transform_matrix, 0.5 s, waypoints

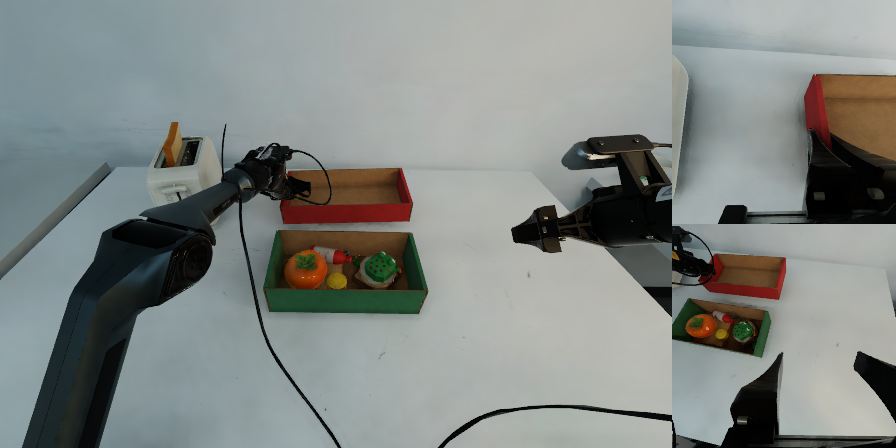R 298 -280 243, 62 11 -78, 17 -99 -1, 89. L 623 146 59, 66 -5 -75, -1 -100 6, 8. Camera 15 32 512, 73 -2 -68, -1 -100 2
right matrix: 0.767 0.169 0.619 0.298 0.127 -0.986 0.111 -0.280 0.629 -0.006 -0.777 0.243; gripper: 0.089
left matrix: 0.753 -0.008 0.658 0.623 0.031 -0.998 -0.048 0.146 0.658 0.056 -0.751 0.059; gripper: 0.008

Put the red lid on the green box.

right matrix: 0.766 0.169 0.620 0.298 0.128 -0.986 0.111 -0.280 0.630 -0.006 -0.777 0.243; gripper: 0.088
left matrix: 0.745 -0.003 0.667 0.624 0.045 -0.997 -0.055 0.147 0.665 0.071 -0.743 0.065; gripper: 0.000
